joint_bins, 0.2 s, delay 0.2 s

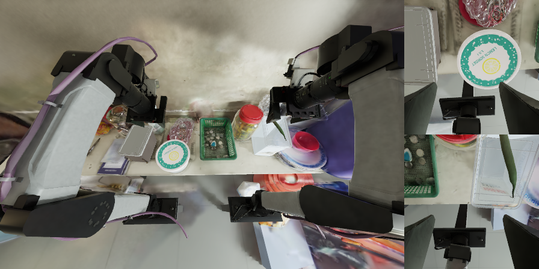R joints -11 85 110 -89 -5 -10, 265 -276 314, 45 -1 -89, 0 -100 0, 87. L joints -7 86 101 -83 -1 -3, 280 200 275, 39 -3 -92, -7 -100 0, 79. Camera 0 14 626, 55 -1 -84, -2 -100 1

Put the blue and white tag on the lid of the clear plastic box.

128 128 128 128 128 128 255 112 137 126 133 125 117 210
